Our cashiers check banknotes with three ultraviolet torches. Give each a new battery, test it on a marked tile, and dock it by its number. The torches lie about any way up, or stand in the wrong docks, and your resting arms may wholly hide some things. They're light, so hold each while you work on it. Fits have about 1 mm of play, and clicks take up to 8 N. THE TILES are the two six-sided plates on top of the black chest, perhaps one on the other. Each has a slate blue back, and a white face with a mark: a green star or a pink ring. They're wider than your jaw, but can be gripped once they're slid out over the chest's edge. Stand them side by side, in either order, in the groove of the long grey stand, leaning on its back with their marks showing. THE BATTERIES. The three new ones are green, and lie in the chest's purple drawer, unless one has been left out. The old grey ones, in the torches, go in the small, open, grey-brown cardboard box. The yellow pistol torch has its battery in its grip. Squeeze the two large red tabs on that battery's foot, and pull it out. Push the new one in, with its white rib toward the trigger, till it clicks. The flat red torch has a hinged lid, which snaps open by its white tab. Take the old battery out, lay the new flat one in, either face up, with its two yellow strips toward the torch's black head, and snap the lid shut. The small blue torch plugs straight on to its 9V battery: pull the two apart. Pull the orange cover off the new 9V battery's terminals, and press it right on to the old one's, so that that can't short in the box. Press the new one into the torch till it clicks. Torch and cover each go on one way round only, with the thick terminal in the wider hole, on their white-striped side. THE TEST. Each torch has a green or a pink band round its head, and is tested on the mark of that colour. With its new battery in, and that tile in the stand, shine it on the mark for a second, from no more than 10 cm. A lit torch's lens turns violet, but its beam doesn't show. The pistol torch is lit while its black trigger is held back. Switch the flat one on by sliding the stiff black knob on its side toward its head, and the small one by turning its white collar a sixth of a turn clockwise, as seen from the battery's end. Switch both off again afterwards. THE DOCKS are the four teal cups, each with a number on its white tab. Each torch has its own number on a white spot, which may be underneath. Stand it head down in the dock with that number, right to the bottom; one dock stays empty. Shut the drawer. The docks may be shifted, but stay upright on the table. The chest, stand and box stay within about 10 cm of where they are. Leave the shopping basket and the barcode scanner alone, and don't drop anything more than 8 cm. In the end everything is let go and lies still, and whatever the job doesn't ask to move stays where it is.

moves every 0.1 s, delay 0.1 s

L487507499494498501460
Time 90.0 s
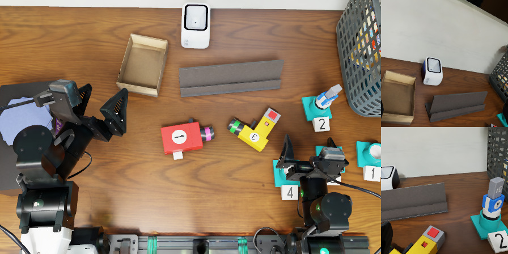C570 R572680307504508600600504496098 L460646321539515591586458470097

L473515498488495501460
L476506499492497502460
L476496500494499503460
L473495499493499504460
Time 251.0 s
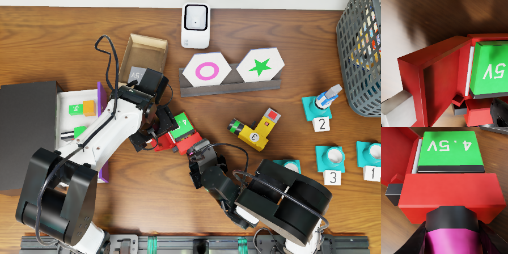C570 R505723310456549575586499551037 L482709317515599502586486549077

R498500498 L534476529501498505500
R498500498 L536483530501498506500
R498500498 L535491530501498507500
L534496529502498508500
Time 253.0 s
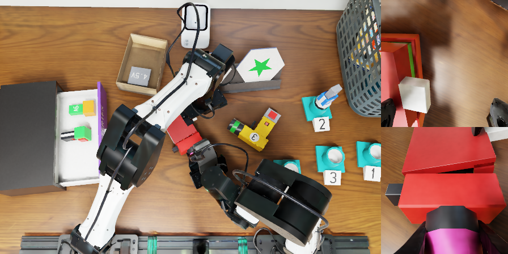C570 R505724310456549576586499551037 L510713333502600495587501550077

L502494509504500500500
L501494508504500500500
L500495507504500500500
L500496505
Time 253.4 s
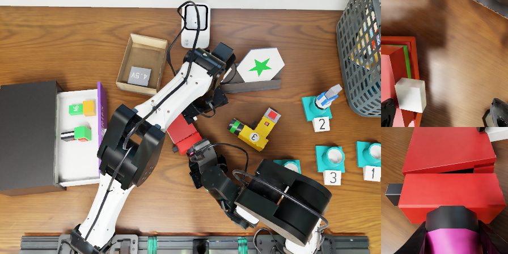C570 R505724310456549576586499551037 L510712334502600496587500550077

L500496503
L500496502
L501496502
L501496501
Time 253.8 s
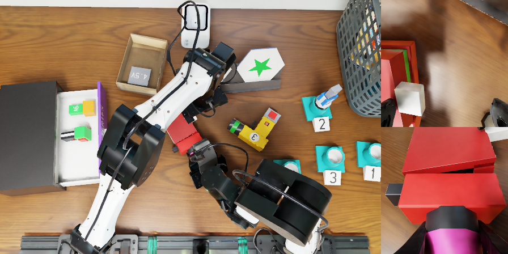C570 R505724310456549576586499551037 L510712335502600498587500550077

L501497501
L500497500
L500497500
L500497500
L500497500
L500497500
L500497500
L500498500
L500497500
L500498500
L500498500
L500498500
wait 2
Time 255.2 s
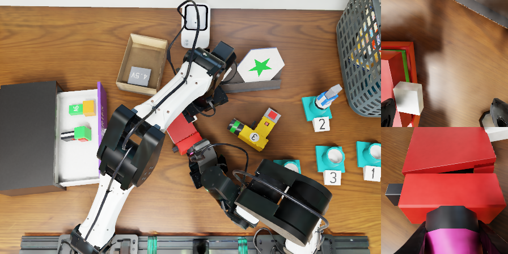C570 R505724310456549576586499551037 L511712336502600499587499550077

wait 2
L500504499
L500508499
L500511499
L498515496
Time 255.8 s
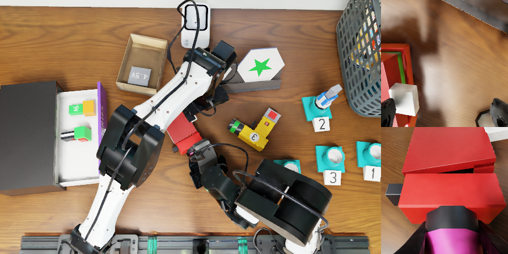C570 R505724310456549576586499551037 L511711337503600501587497550077

L497518494497500502500
L497520493496500503500
L497524493496500503500
L497527493496500503500
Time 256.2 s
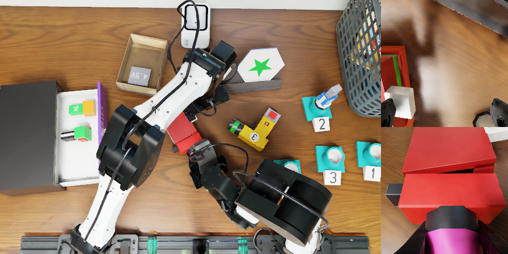C570 R505724310456549575586499551037 L512712337504600502586496550077

L497530493496500503500
L496530492495500503500
L496531492494500504500
L495533491494500504500
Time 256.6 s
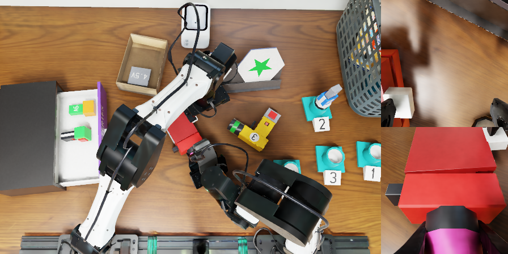C570 R505724310456549575586499551037 L512714338505600503587494550077

L496535491494500504500
L495538489493500505500
L494537489493500505500
L494537488493499505500
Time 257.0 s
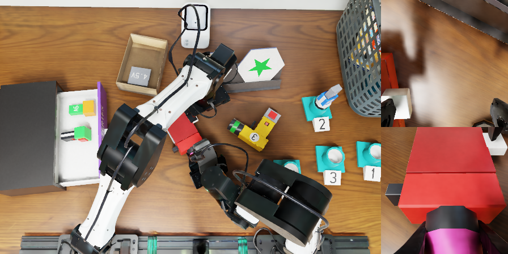C570 R505724310456549575586499551037 L513715339506600504587493550077

L494540488492499505500
L494541488492500505500
L494541488492500505500
L494541488492500505500
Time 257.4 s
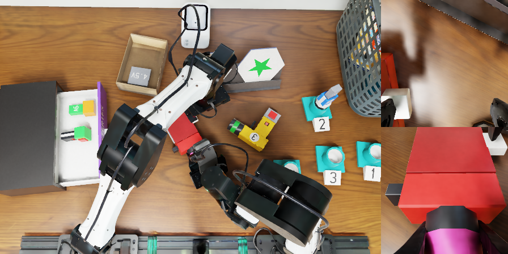C570 R505724310456549575586499551037 L513715339506600504586493550077

L494541488492500505500
L494541488492500505500
L494541488492500505500
L494541488492500505500
L494541488492500505500
L494541488492500505500
R500500501500500500522 L494527487492500505500
R500500500500500500522 L494513487492500505500
R506494490500500500519 L493499483492500505500
R513489480 L495485482494500504500
R516491479 L500482487
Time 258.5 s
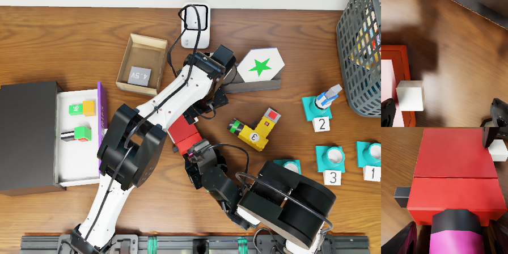C570 R505721308454548575585499553057 L511715335502600499586499550077

R526486480497501499500 L500467482
R536482480495500497500 L498454476
R538474484495496498500 L496456471501499499492
R533470492495493500500 L495469469501499499492
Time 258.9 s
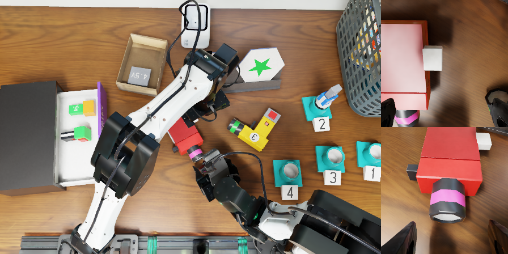C570 R513715300454552572583497556057 L511702329502600499587498550075

R531475494494490498500 L491486465497499502495
R518484493495490499500 L491500471495499504500
R513481493496488500500 L491513470495499503500
R517479494494487498500 L490523467496499503500
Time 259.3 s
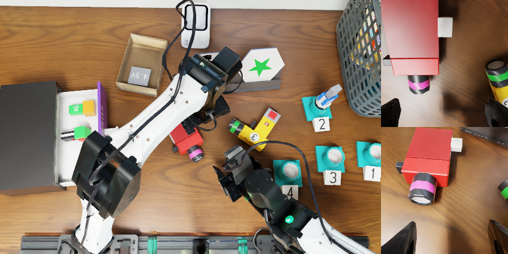C570 R525707298452557566580497560057 L510694321504600501587496549069

R520470496495486499500 L490527464496499503500
R509470497498486501500 L493522471497499503500
R505474496498486501500 L493522480497499502500
R506481494497487500500 L494522487497498502500
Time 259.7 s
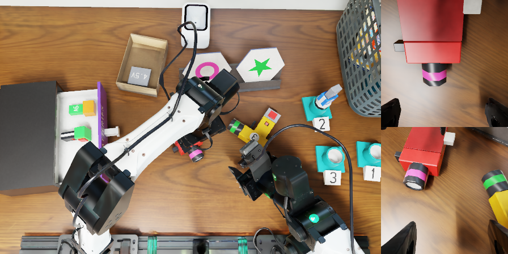C570 R534700297449563559574498567057 L508699311504600500587497549069

R508482497497490500500 L494523488497499503500
R505482498498491501500 L495521489497499503500
R504485498498492501500 L495519490497500502500
R503489499498493501500 L495516491497499502500
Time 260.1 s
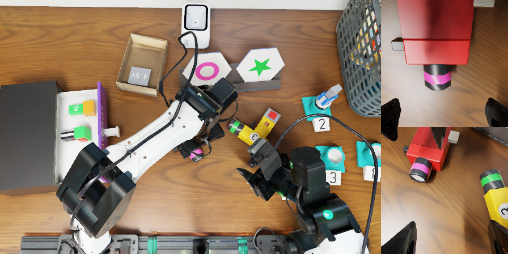C570 R537695296446566553569498573057 L507704310503600500587497550069

R503491499498495501500 L495515491497499502500
R503492500497496501500 L496514491497499502500
R504492500497497501500 L496514491497500502500
R504492501496497501500 L496514491497500502500
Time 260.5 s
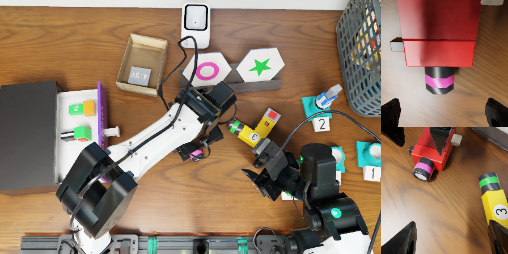C570 R539691295444566550565497576057 L507706309503600500586497550069

R503494501497498501500 L496513492497500502500
R501496501497498502500 L496511492497500502500
R500499501497499502500 L496510493498500502500
R499499501497500502500 L496509493498500502500
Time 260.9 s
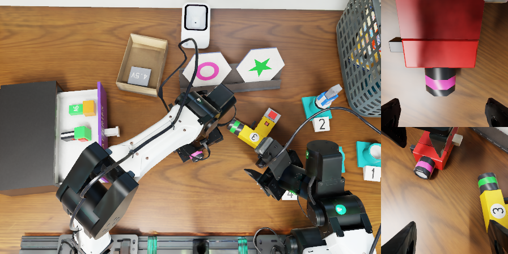C570 R540690295443566548562497578057 L507707308503600500587497550069

R499499501496501502500 L496509493497500502500
R500499502496502502500 L496509494497500502500
R500500501496502502500 L496508495498500502500
R500500501497502502500 L498506496
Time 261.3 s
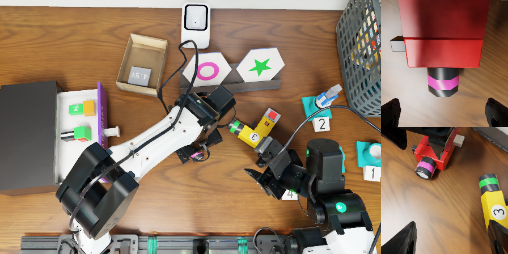C570 R540690295442567547562498579057 L506708307503600499587498550069

L499504498
L500503499
L499503500
L499503500
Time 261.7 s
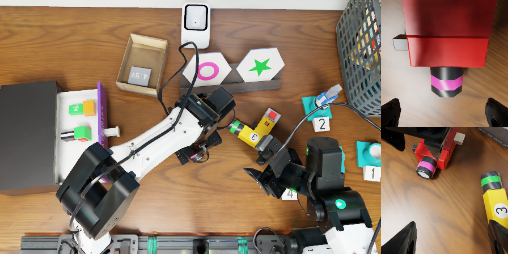C570 R540690295442567546563501578057 L506709307502600499587499550069

L500502500
L500502500
hold
hold
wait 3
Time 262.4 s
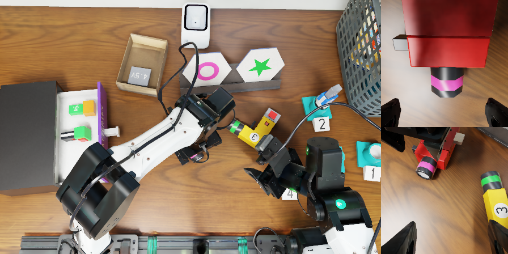C570 R540690295442567546563502578057 L506709307502600498587499550069

hold
hold
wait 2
L501510501
L501520501
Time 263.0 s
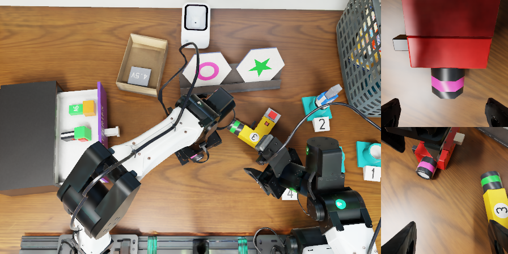C570 R540690295442567546563502578057 L506709307502600498587500550069

L499520499
L496520496
L498517498500500501500
L498517498
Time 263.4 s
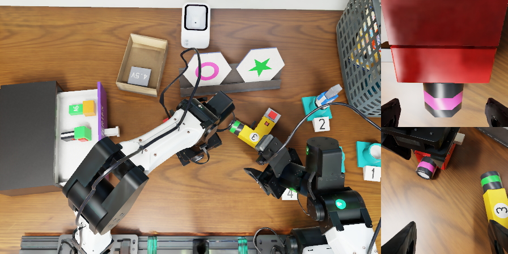C570 R540690295442567546563502578057 L507715308502600499587498550069

L497513497
L498511498
L499509500
L498510499
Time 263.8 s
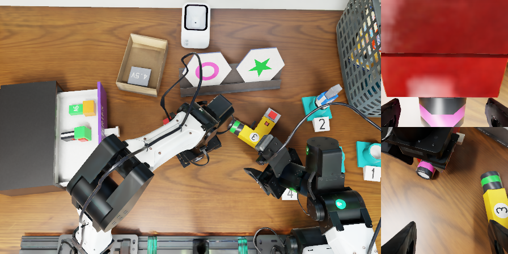C570 R540690295442567546563502578057 L507719307502600499587498550069

L497511499
L497511499
L498511499
L498508499
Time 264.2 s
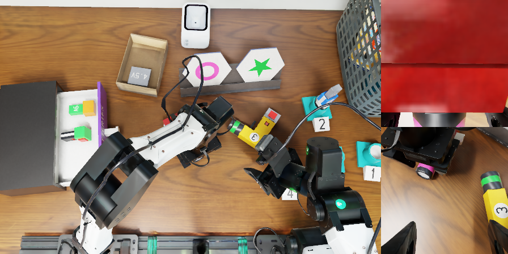C570 R540690295442567546563502578057 L507722308502600499587498550069

L497504499
L497502499
L497502499
L497502499
L497502499
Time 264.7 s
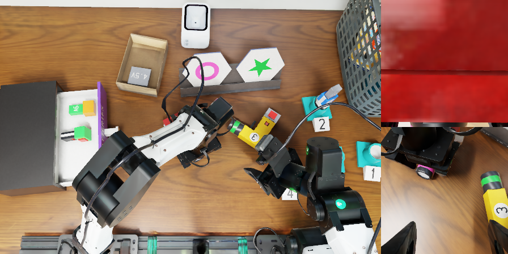C570 R540690295442567546563502578057 L507724308502600499587499550069

L498501499
hold
hold
hold
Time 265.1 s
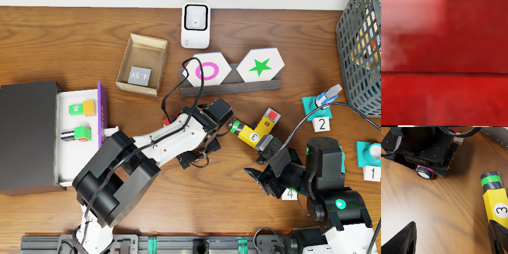C570 R540690295442567546563502578057 L507724307501600498587499550069

hold
L500499500500500501460
L500499500500500501460
L499500501500500501460
L500499501500500500464
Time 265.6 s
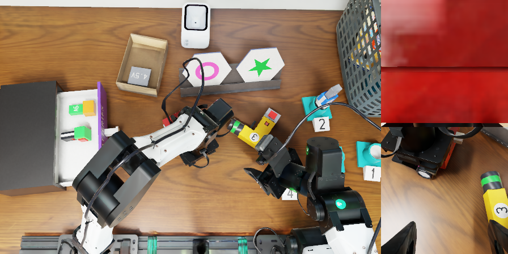C570 R540690295442567546563502578057 L507724307501600499587500550037

L500499501500500500464
L500499501500500500464
hold
L501499502
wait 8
L501485501501501500490
L500471501502502500490
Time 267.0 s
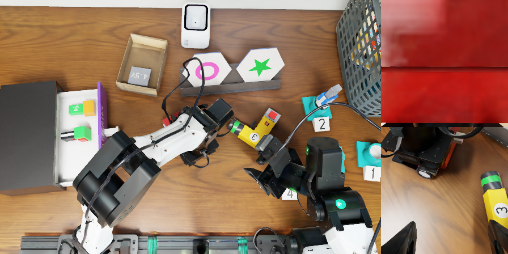C570 R540690295442567546563502578057 L507724307501600498587500550037

L500465506509507498490
L502461514517513496490
R493491503503494496536 L500462515522517496490
R486482507505488492536 L496468513523519497490
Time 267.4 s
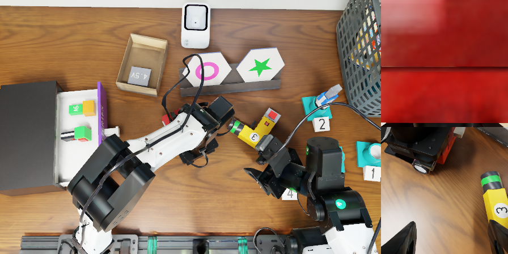C570 R540690295442567546563501578067 L506718308500600503589499545037

R481473510507483489517 L490476508522520500490
R480473510508481487500 L487479507521520501490
R480475510509481486500 L488478509522520501490
R480474511510480486500 L490476510523520501490
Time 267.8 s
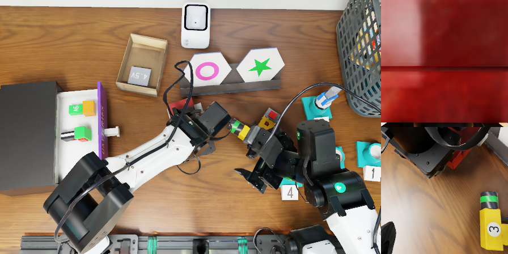C570 R535682298441570540551494586093 L505714310505598520595490529037

R480474511510480486500 L490475510523520502490
R480475511510480486500 L490476509523520502490
R479475511511479486500 L491476509523521502490
R479475511511479486500 L490476509523521502490
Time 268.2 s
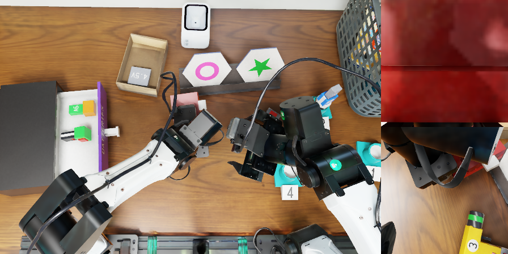C570 R527671302443576532527480594093 L503710313513591539599484505037

R480475511511479486500 L490476509523520502490
R480475511510479486500 L490476509523520502490
R479475512510479486500 L489476510523519502490
R478475512511479486500 L489476510523519502490
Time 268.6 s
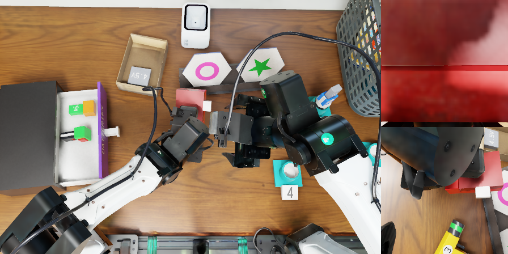C570 R520661305447581527503471596093 L502706315523581554597485482037

R479475512511479487500 L490476509523520502490
R479475512511479487500 L492477507522520502490
R479476512510479486500 L494477505521521501490
R478477512510478486500 L497477504521522500490
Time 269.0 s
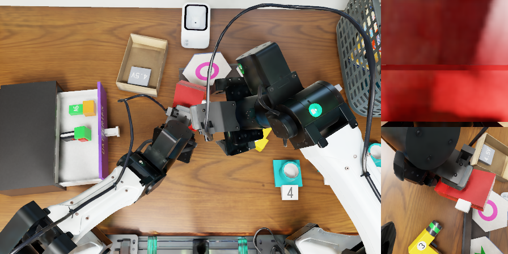C570 R514652309452585524482464592093 L499702318530570564593491466037

R476492514509481488500 L498476503522523500490
R474507516508484490500 L500476502522524500490
R483514509505490492500 L501476501522525500490
R492512503502494494500 L501476500522525499490
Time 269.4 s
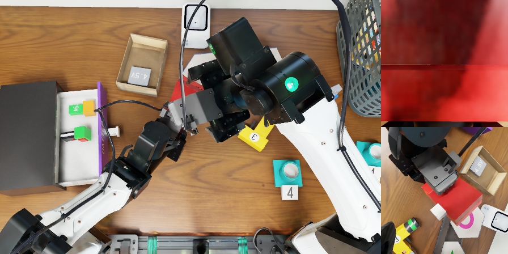C570 R505647314458588522459460582093 L496698322542556571585502448037

R497505501502497497500 L503475498522526499490
R497503500501498498500 L504475496522526499490
R496503499 L505476495522527499490
R496503499 L506480494521527500490
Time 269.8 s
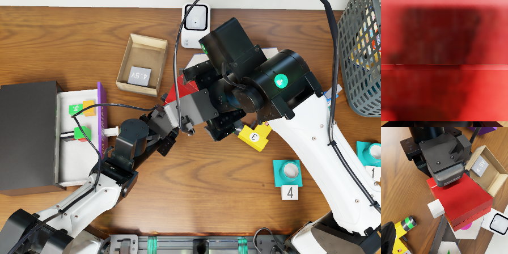C570 R505649314460589522456460580093 L493693326555541573575514435037

R497504499 L506484492519526500490
R498503500 L507485490518525500490
R499502500 L507485489516523499490
R499502500 L507485488515522499490
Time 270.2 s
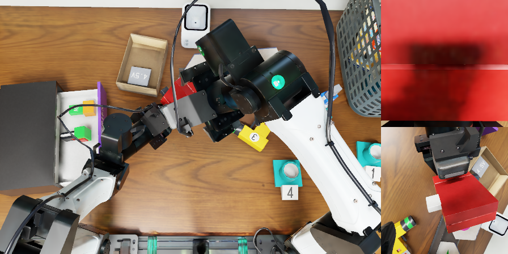C570 R504649314460589522455460580093 L492689328567530568562526426037

L506483489515521499490
L505481490516520498490
L506480491514517498490
L507481491511513498490
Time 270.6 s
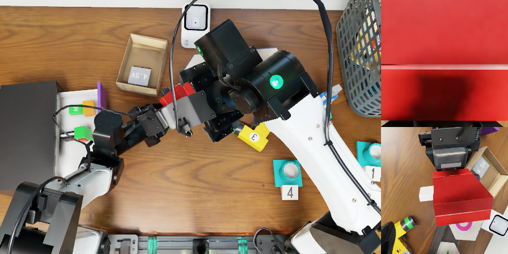C570 R504649314460589522454460580093 L492689328576524561552534422037

L507481492509510498490
L506481494508508497490
L505482496507507497490
L504482496506506497490
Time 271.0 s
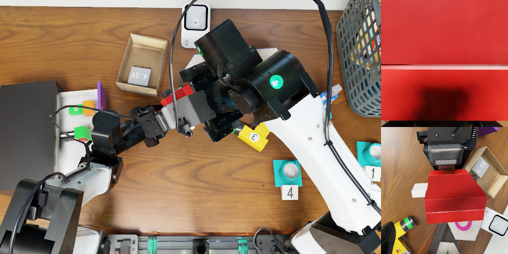C570 R504649314460589522454460580093 L493688326579522557548537420037

L504485496505505498490
L503487498505504498490
L502488499504502499490
L501492500
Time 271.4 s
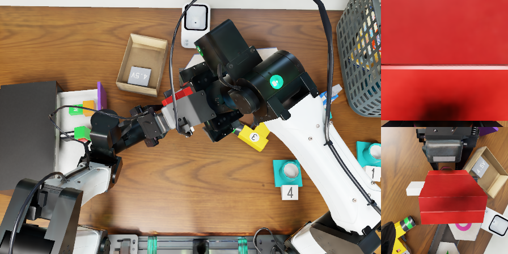C570 R504649314460589522454460580093 L493686326582518554545538419037

L500495500
hold
L499502500
L499502500
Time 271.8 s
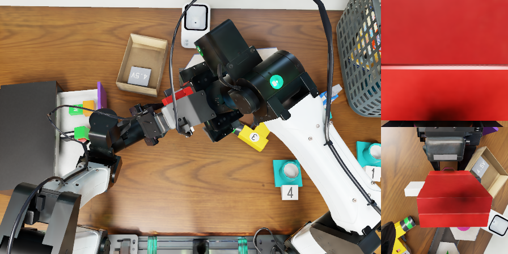C570 R504649314460589522454460580093 L494684325582517554544540420037

hold
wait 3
R500509504499500501500
R499518507498500502500
R501515504497500502500
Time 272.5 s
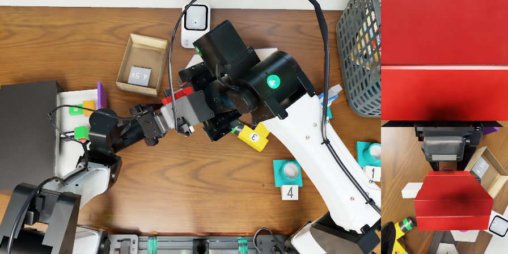C570 R503652315460589522454460580093 L494684325582517554544540420037

R499511502498499502500
R497507504
R497507503
R497505502
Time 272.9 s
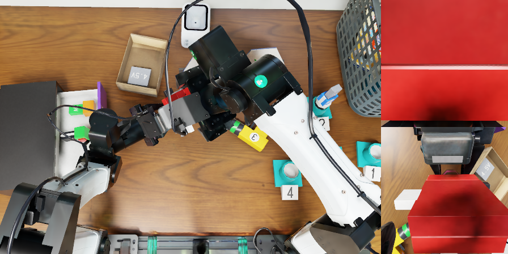C570 R502657316460589520454462580093 L494684325582517554544540420037

R496504502
R496505502
R496506502
R496508502
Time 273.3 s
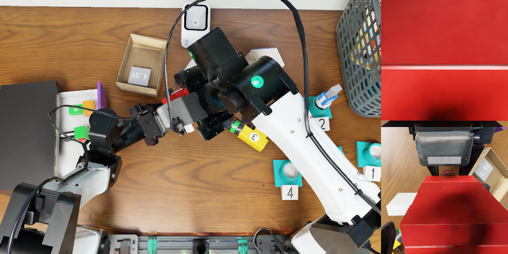C570 R501659318459589521454461580093 L494684326582517555545540420037

R495508503
R496507501
R497506500
R498503499
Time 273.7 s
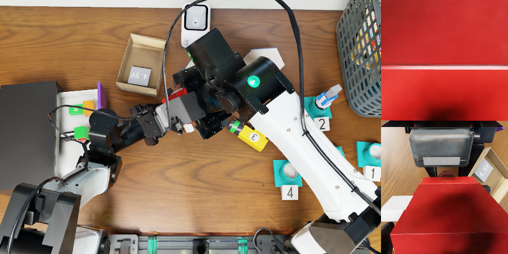C570 R500661318459589521455460580093 L493684326582517555545540420037

R498503500
R498502500
R498502499
R498502499
R498500499
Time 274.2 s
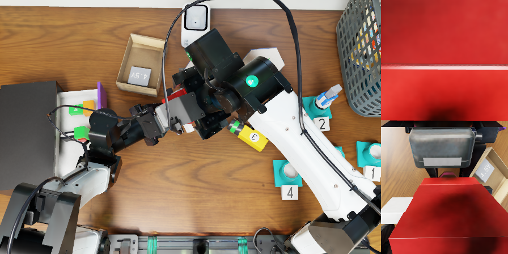C570 R500661319459589521455461580093 L493684326582517555545540420037

hold
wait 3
R499499499499500501460
R499499499499500501460
R499500499499500500460
